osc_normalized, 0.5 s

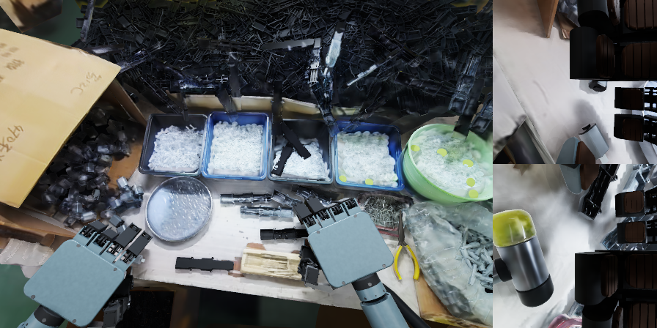R 530 -89 17, 16 1 -99, -99 -2 -16, 34, tips -73 -75 106, -77 -117 114, -55 -131 113, -14 -82 62, 5 -92 53. L 462 270 20, 20 22 -95, 97 -18 16, 34, tips -71 79 103, -75 122 111, -52 133 110, -12 83 61, 8 92 53. Camera 428 25 534, 43 4 -90, 5 -100 -2

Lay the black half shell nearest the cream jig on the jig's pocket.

[0.010, 0.006, -0.003, 0.000, 0.000, 0.000, 0.50, 0.000, 0.000, 0.000, 0.000, 0.000, 0.000, 0.003, 0.006, -0.002, 0.000, 0.000, 0.000, 0.000, 0.000, 0.000, -0.005, 0.002, -0.034, 0.000, 0.000, 0.000, 0.51, 0.000, 0.000, 0.000, 0.000, 0.000, 0.000, 0.000, 0.000, 0.000, 0.000, 0.000, 0.000, 0.000, 0.000, 0.000]
